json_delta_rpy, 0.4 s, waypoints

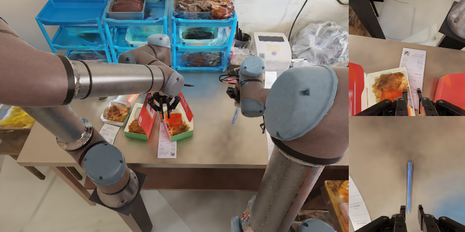R 531 -39 79, 35 -1 -94, 4 100 0, 23. L 314 238 112, -28 -16 -95, -49 87 0, 18. Camera -200 -1 852, 56 22 -80, 36 -93 -1

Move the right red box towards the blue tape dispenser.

{"right": {"position": {"x": -2.1, "y": -1.8, "z": -57.7}, "rotation": {"roll": -0.3, "pitch": 0.1, "yaw": -0.3}, "grip": 0.28}, "left": {"position": {"x": -2.1, "y": 0.3, "z": -55.0}, "rotation": {"roll": 0.1, "pitch": 0.2, "yaw": -0.4}, "grip": 0.21}}
